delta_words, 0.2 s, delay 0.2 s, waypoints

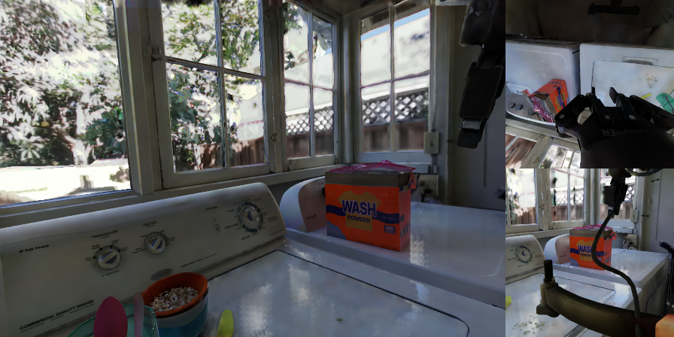R 302 0 340, -1 96 29, -72 19 -67, 36. Camera 310, 0 8 100, 100 6 0

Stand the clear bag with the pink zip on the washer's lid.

R right 15 up 8 away 82 tipaway 3 ccw 4 tipleft 3 open 1
